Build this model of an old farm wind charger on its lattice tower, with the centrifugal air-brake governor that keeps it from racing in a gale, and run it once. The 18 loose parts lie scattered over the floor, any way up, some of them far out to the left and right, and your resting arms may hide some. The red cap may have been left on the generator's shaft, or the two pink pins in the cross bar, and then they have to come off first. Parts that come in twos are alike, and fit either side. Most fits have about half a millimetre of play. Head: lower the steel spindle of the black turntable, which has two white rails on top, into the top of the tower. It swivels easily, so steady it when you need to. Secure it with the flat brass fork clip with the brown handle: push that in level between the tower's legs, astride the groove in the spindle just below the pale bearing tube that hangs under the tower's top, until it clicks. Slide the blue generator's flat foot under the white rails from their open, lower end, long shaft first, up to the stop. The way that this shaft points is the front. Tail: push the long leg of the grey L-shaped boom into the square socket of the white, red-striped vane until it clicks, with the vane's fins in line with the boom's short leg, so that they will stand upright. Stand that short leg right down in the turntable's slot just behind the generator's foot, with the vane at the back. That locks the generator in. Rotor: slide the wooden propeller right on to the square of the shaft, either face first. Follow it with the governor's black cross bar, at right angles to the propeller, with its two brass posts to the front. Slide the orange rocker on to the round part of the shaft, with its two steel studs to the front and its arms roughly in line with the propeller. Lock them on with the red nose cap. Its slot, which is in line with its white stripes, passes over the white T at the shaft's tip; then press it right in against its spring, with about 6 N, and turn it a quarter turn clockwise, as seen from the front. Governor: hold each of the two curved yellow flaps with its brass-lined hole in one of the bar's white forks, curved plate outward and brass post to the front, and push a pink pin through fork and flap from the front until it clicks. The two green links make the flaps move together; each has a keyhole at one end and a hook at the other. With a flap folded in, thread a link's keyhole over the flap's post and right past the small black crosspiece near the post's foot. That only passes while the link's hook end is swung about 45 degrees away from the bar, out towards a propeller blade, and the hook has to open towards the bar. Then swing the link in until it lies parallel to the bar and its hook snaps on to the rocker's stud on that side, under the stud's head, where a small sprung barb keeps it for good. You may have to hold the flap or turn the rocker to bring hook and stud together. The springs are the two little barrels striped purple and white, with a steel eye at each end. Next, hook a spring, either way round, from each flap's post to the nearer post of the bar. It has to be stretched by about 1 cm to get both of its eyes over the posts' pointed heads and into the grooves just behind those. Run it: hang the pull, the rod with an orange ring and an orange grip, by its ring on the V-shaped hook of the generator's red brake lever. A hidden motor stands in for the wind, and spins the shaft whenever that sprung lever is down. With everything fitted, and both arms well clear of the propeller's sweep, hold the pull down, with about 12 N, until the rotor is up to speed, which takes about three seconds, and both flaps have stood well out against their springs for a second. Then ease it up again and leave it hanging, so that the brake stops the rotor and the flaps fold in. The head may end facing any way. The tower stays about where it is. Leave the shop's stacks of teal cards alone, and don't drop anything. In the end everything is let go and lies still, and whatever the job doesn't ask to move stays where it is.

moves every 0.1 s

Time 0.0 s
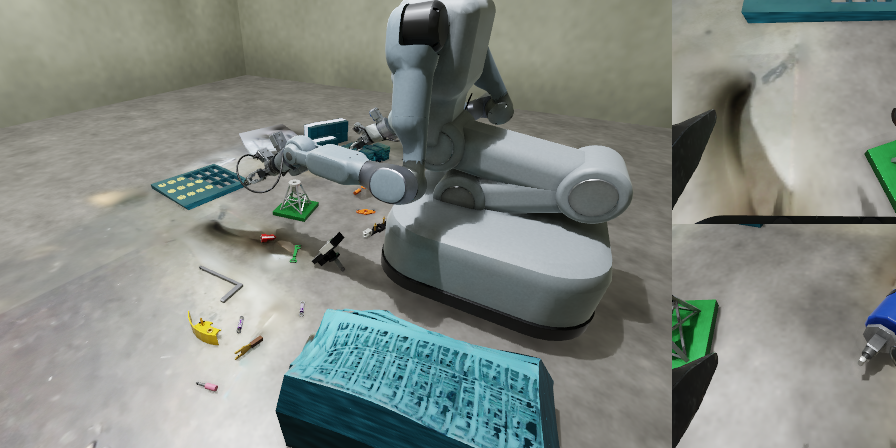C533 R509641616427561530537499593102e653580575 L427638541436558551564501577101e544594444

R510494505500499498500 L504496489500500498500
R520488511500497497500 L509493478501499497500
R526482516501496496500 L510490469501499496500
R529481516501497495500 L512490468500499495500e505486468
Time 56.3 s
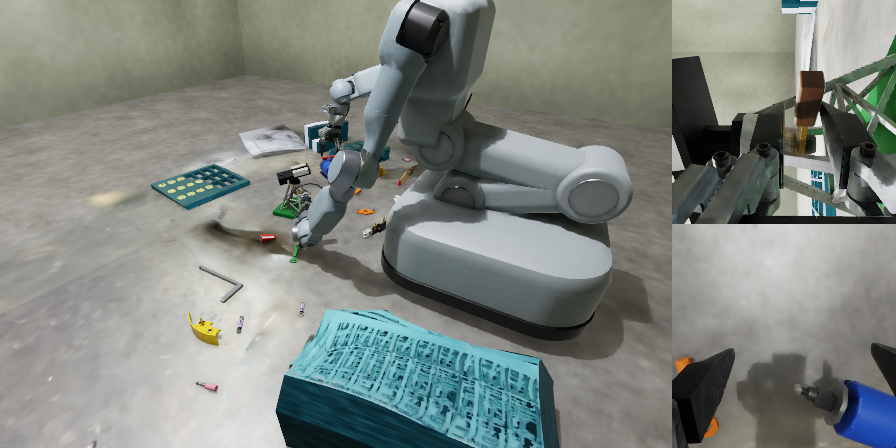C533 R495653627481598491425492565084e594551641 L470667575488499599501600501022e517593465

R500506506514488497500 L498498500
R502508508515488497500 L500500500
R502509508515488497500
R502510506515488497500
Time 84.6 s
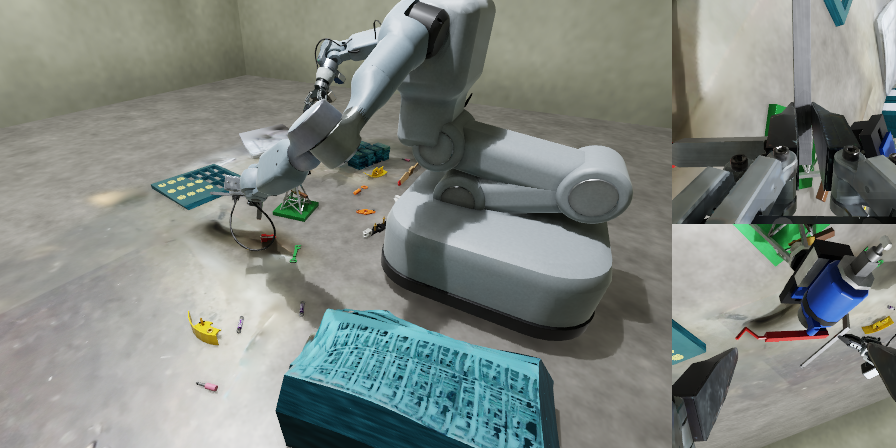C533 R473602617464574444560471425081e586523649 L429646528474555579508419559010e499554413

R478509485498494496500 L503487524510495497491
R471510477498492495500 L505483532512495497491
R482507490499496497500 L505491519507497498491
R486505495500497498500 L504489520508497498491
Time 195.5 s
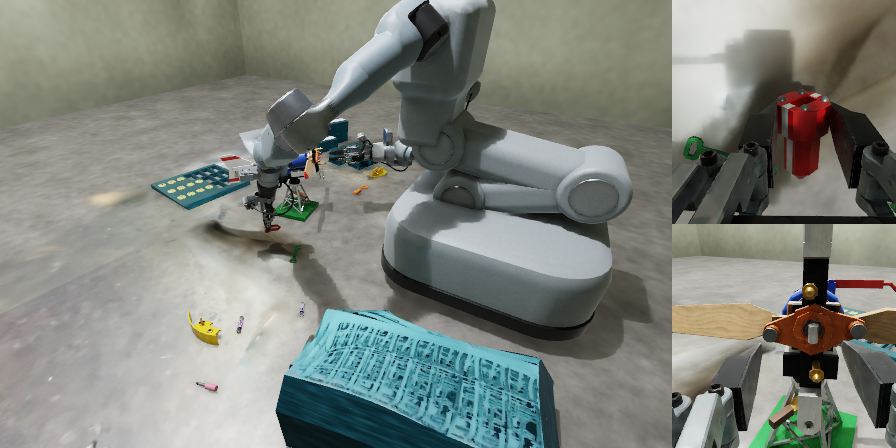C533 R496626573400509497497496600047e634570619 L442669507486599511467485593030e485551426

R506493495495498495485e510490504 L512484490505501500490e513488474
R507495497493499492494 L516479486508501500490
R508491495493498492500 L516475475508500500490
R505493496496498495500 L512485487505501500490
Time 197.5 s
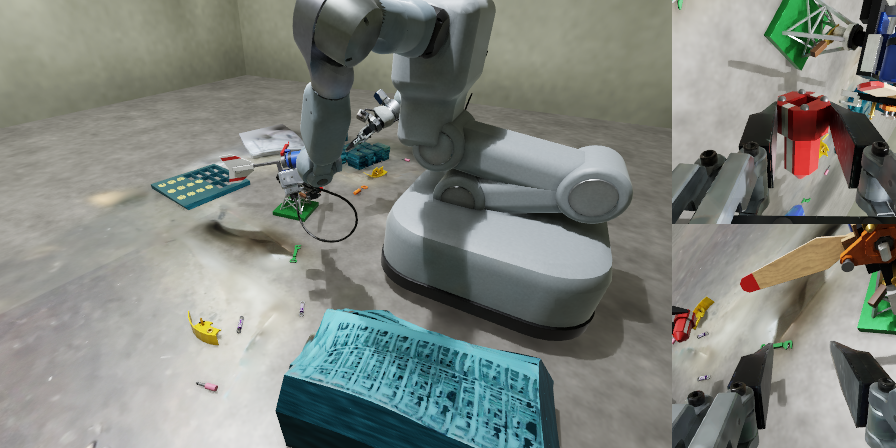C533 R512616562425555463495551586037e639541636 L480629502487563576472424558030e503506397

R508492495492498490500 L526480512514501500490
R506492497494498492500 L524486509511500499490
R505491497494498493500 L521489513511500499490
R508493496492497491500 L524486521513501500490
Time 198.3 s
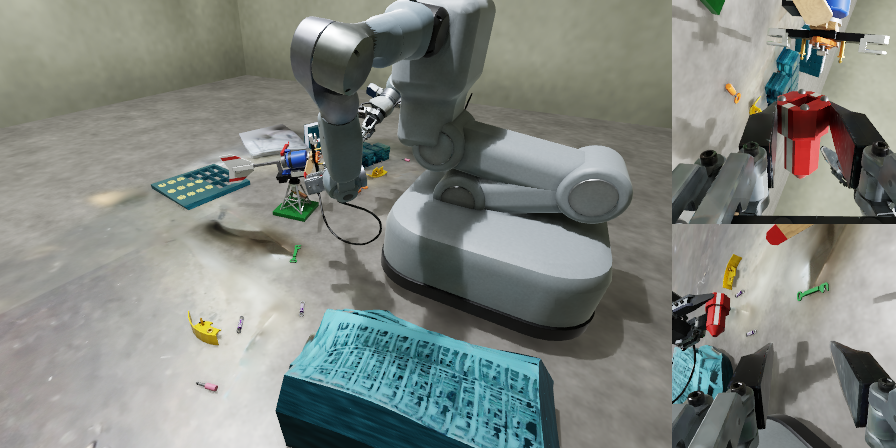C533 R519611556444562445505569572037e638536638 L497618518488534593473408530030e501517398

R504495499495499494500 L515497532509501500490
R502497500496499495500 L512500533508501500490
R503497500496499495500 L511500534508500500490e506540506
R500498502498500498500 L505499521505500501490e507525503
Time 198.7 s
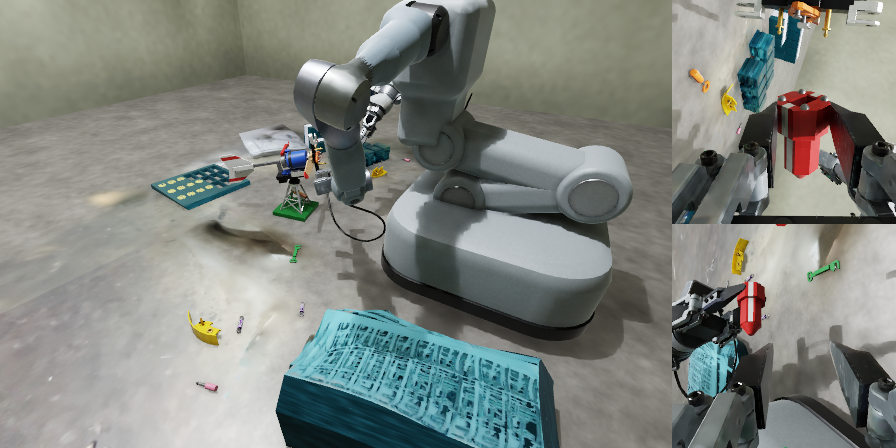C533 R521608555451562438510574566037e637537638 L503618532489521597473405518030e502533401

R499500503 L505501519505499500490
R499501502 L506501523505500501490
R500501503e496493504 L508499526506500500490
R500501503e495493505 L503500520505500501490
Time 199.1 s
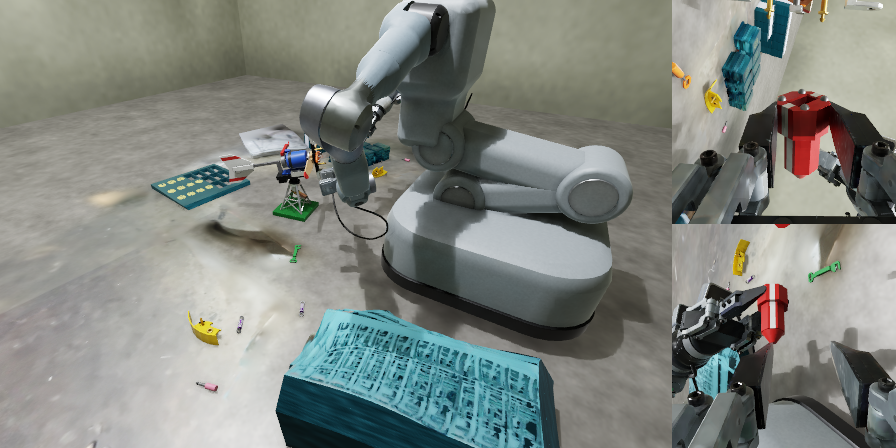C533 R521608555451562438510574566037e637536639 L507618541490515598473404511030e503543403

R500501502 L502499515504500501490
L500499512
L501499511502500501490
L501498510503500501490
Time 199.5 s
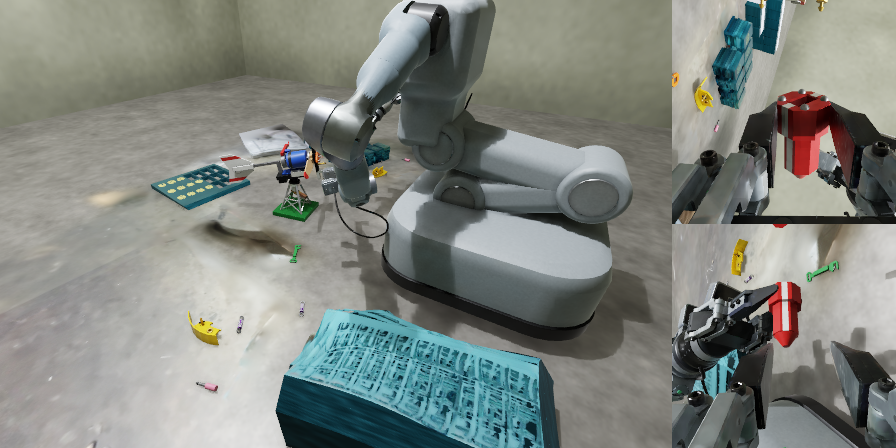C533 R521609555451562438511574566037e637535639 L508618545490511599473404508030e504548406

L500499508
L500499508502500500490
Re496494504 L500499508
Re496494504 L500499508502500501490
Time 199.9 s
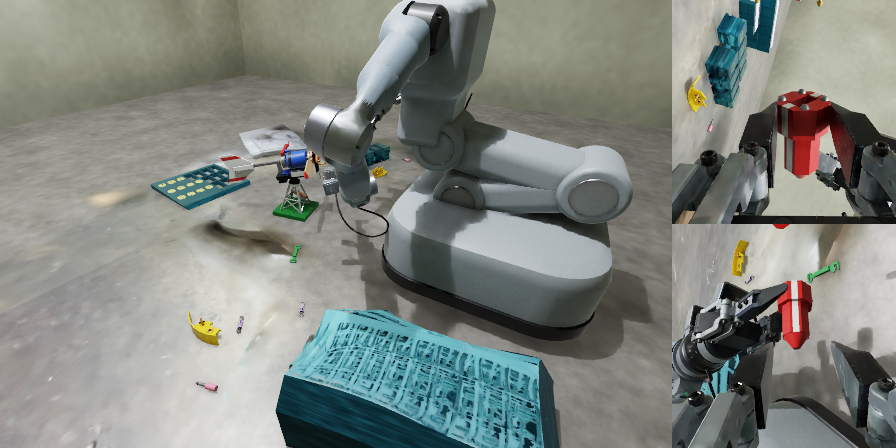C533 R521608555451562438511574566037e636534640 L509618548490509599473404506030e504551407

L500499506
L499498503
L498498501
L498498501
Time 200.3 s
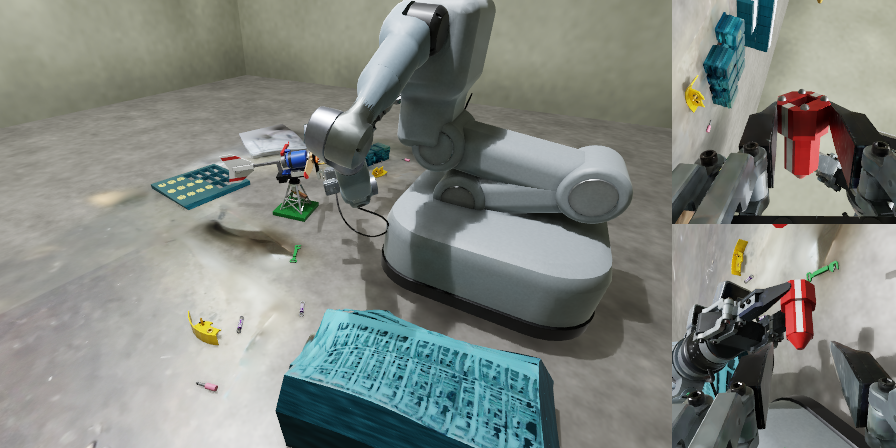C533 R521609555451562438511574566037e636534640 L509618549490508599474404505030e505553408

L498498501
L499498501
hold
hold
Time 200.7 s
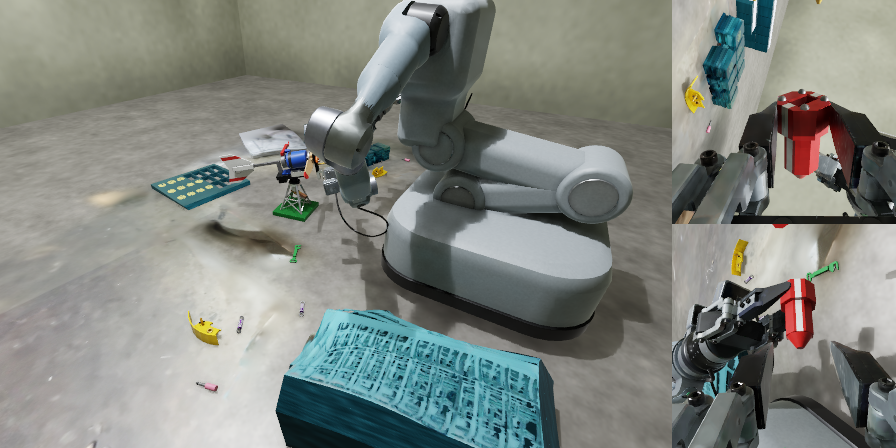C533 R521609555451562438511574566037e635534640 L509618549490508599474404505030e505553408

hold
R496507493
R493513488500501501500
R495512487
R497510489
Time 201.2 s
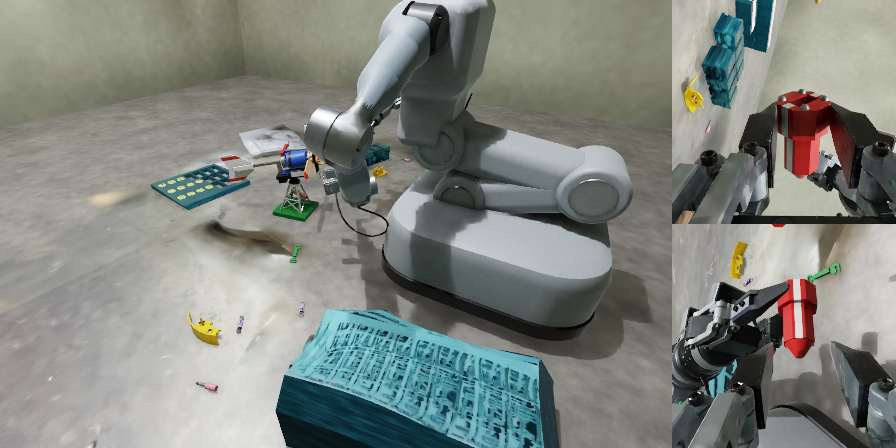C533 R519612552450561439510574566037e633538640 L509618549490508599474404505030e505553408

R495508491
R495507492
R496507494
R497506494
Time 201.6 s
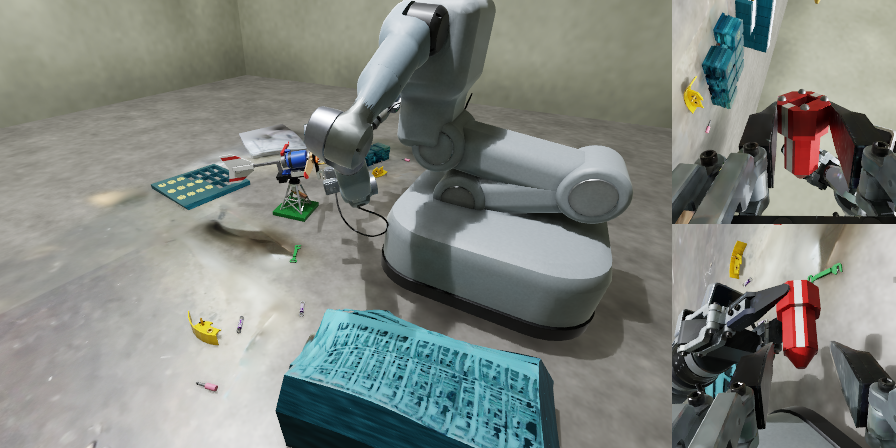C533 R517615549450561439510574566037e631543639 L509618549490508599474404505030e505553408

R497506494499501500500e493504501
R497505495e493502502
R498504495
R498502496
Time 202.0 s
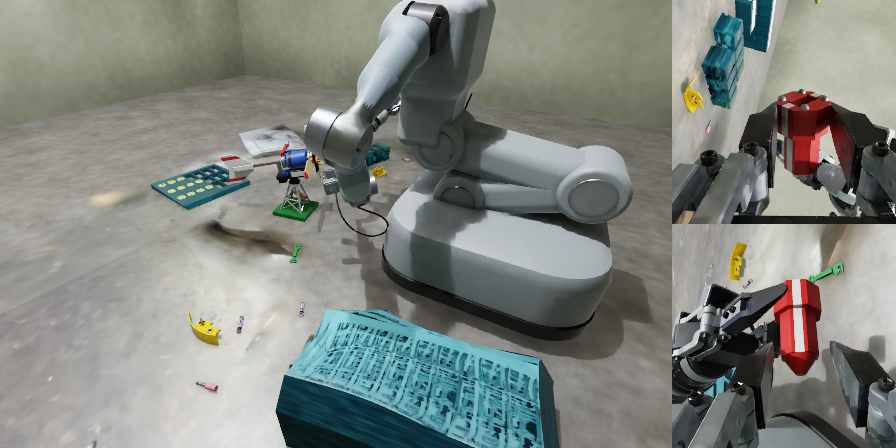C533 R516617548449561439511575565037e629545639 L509618549490508599474404505030e505553408

R498502497
R498501499501500500463
R499500499501500500463
R499499499500499500475
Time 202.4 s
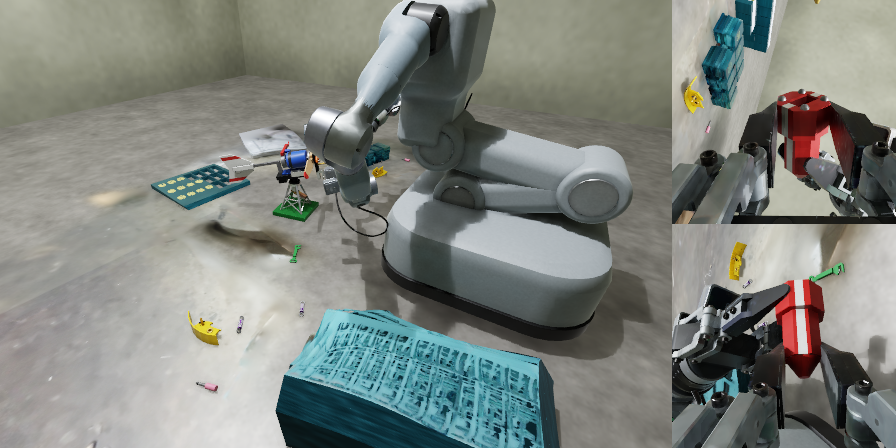C533 R516617547449561439511575566022e628545639 L509618549489508599474404505030e505553408

R500501500500500500479
R500501500500500500479
R500501500500500500479
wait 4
L500500500500500500514
L500500500500500500509
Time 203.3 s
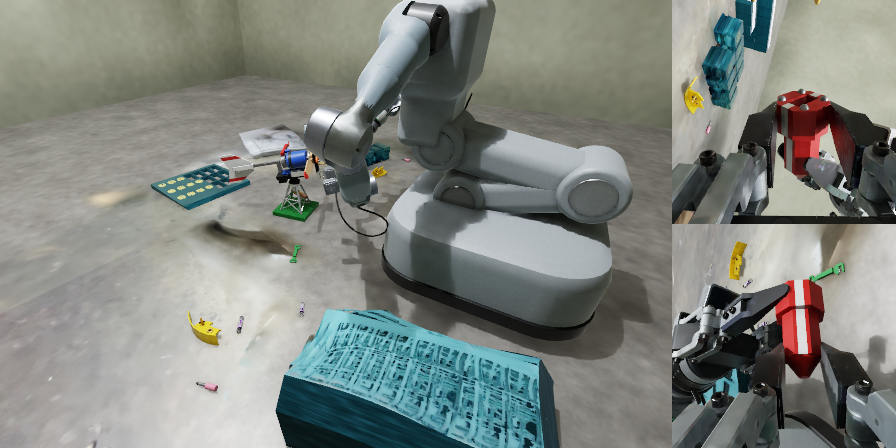C533 R515617547450561439511575566022e628546639 L509618549489508599474403505034e505552408

L500500500500500500507
R500498498
R500498498
R500498498
R500498499 L501500488
L502499476
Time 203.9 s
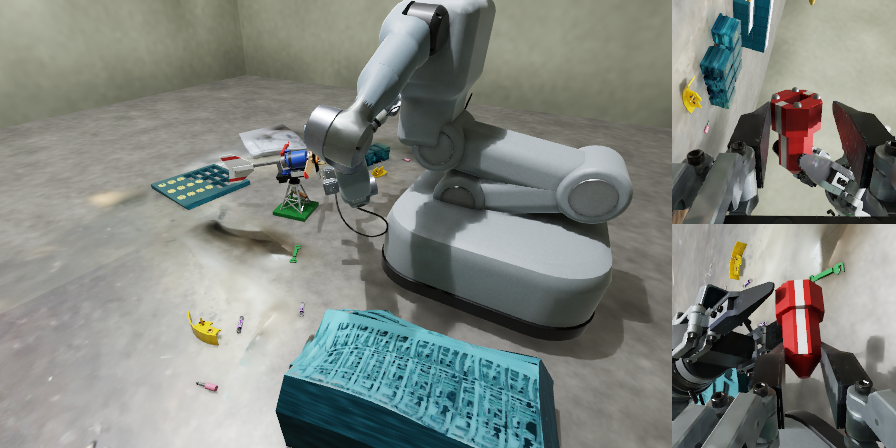C533 R515617547450561439511575565022e628546639 L508617547489507599475403504038e504550407

R499501503503500501490 L501496467498501501500
R498503507506500501490 L499491465497502502500
R497501507506500501490 L496488466497502502500
R496501509508500501490 L496487467496502503500
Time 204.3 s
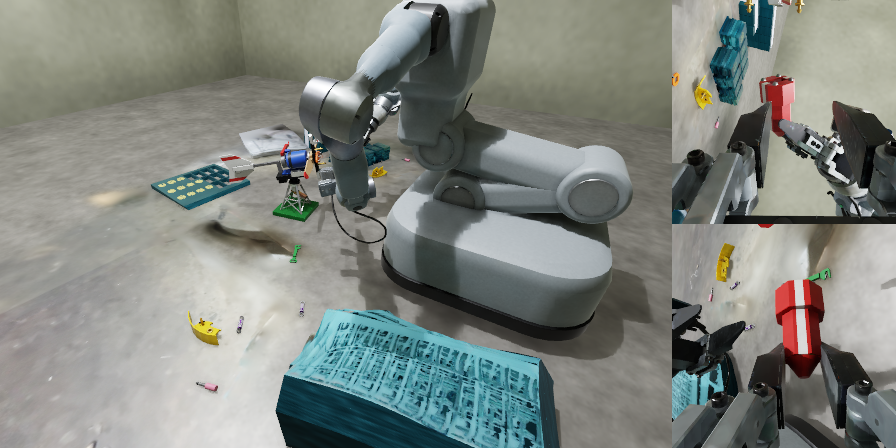C533 R515618550449566444511569571022e628546639 L506613533491510599478403508038e503537401

R495502512511500501490 L495485468496502504500
R494501512511499502490 L494484468496502503500
R496499505506499502490 L498492481497502501500
R497500506506500501490e493497504 L497492481497502502500
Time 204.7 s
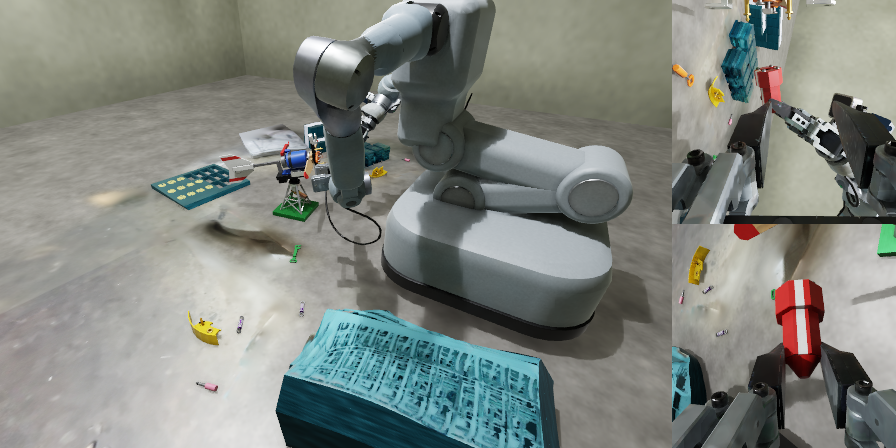C533 R513620554448572453510560580022e626546639 L504608523494514599483402513038e502522398

R496502510510500501490e492498504 L493487475496503504500
R495502513512499502490 L489485469494503506500
R494502514513499502490 L482491493493504507500
R493503517516499502490 L476498515492505509500
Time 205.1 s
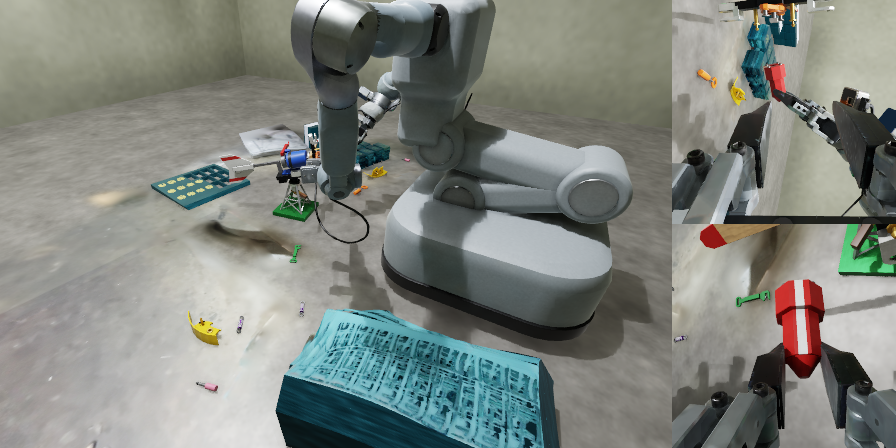C533 R511622561447579467509543590022e623547640 L498605517497524597492403523038e502510397

R495501508509499502490 L482496516496503507500
R497500505506500501490 L488500519498502504500
R496503511510500501490 L490509526497502503500
R495502511511499502490 L487508534498502504500
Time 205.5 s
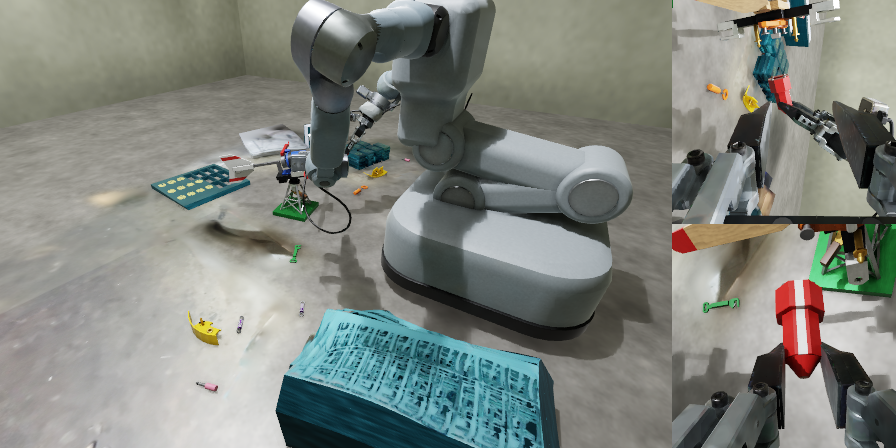C533 R510623565446581479508530595022e620549640 L493606526499528596499404528038e502514398

R497500505506499501490e490499503 L491505520498501503500
R497501506506500501490e489499503 L491504520498502503500
R495502511510500501490 L489509526497502504500
R496502510510500501490 L486507531498502504500
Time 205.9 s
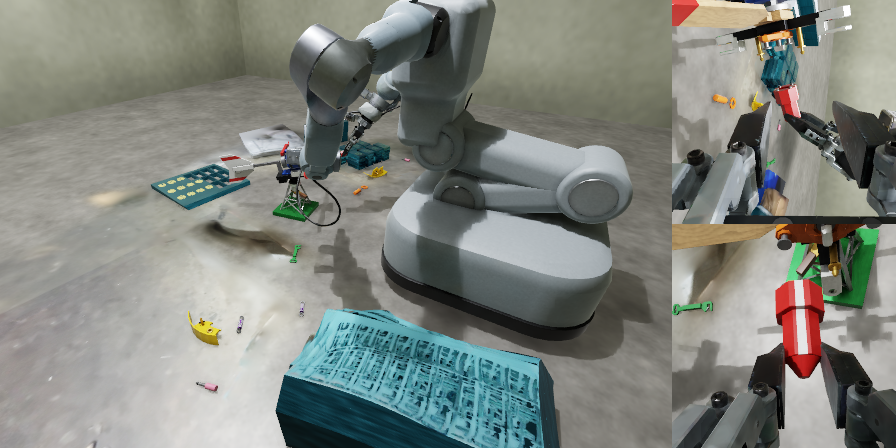C533 R509624569445583487508520598022e617550640 L490609535501531595504405531038e501522399

R497500505506499501490 L490505519498501502500
R496502507508499501490 L491504516499501503500
R493503512511500501490 L493507516498501502500
R494504510509500501490e483501502 L493505516498501502500
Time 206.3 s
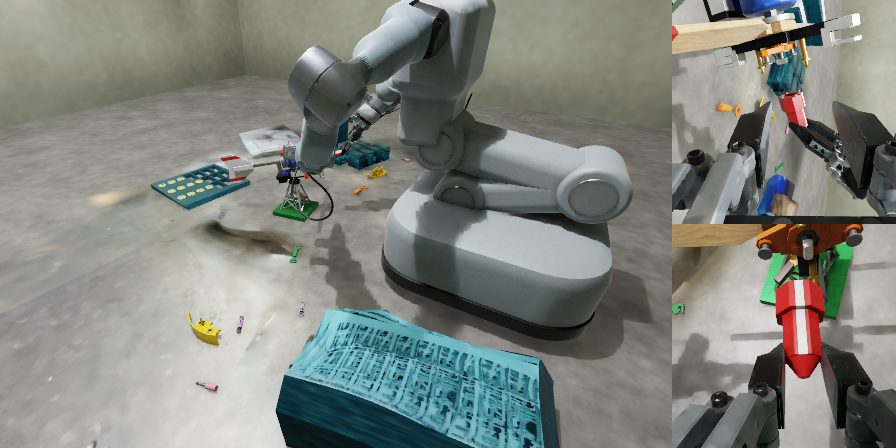C533 R507625573444583499507506600022e612553639 L487611543502534594508406534038e499530401

R496503507506500501490e487495504 L494503510e502513502
R493502505503500501490 L496501504e503508500
R491502502 L499503499
R490502503 L500503498
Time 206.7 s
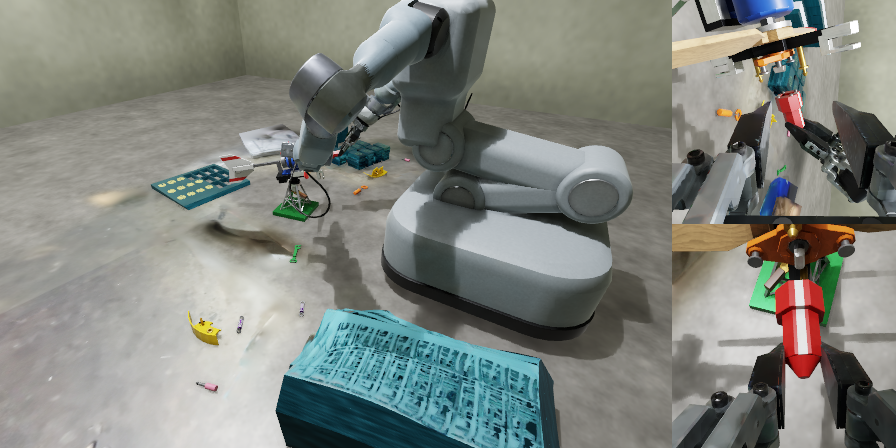C533 R504626574443582502507502600022e608553640 L486611545502534594510406534038e500533402

R491501502 L500503499
R491501502501500500490e487496503 L500503499
R491501503e486494504 L500503499
R491501504 L500502499
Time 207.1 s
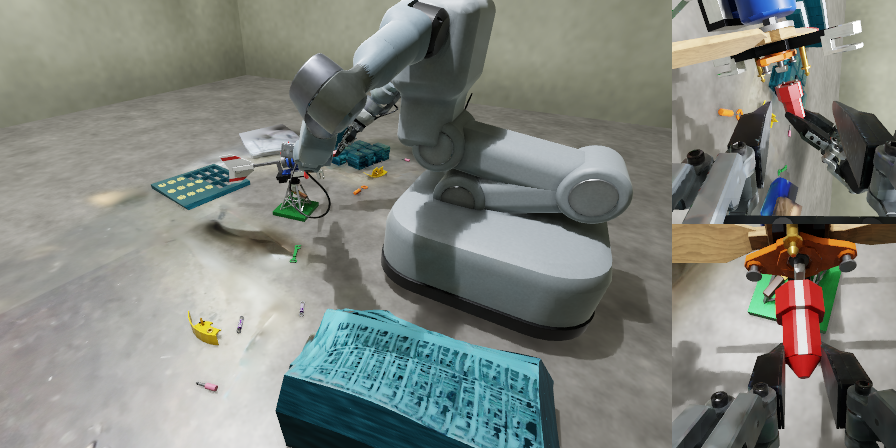C533 R501626575444582503507502600022e604552641 L486612545501535594509407534038e500533402

R495501502
hold
hold
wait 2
R500502501501500500490
